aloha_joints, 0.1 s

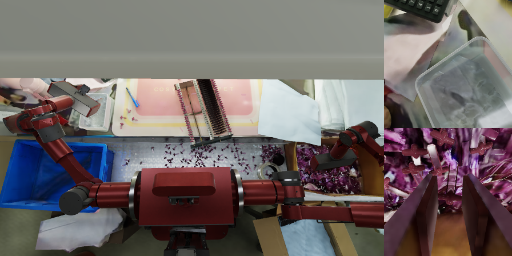R joints 88 40 -94 -119 118 92 16, 118 -665 87, -35 -24 -90, 14 -97 21, 17. L joints -18 51 -40 -121 -93 120 -40, 448 413 279, 58 -2 -81, -50 -80 -34, 92. Torso joints 386. Base. Camera 65 -20 1036, 28 0 -96, -2 -100 0
[-0.306, 0.886, -0.707, -2.111, -1.617, 2.103, -0.704, 1.00, 1.539, 0.696, -1.643, -2.069, 2.066, 1.606, 0.276, 0.18, 0.386, 0.000, 0.000, 0.000]

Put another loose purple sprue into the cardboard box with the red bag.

[-0.306, 0.886, -0.707, -2.111, -1.617, 2.103, -0.704, 1.00, 1.541, 0.698, -1.643, -2.068, 2.067, 1.606, 0.273, 0.39, 0.386, 0.000, 0.000, 0.000]
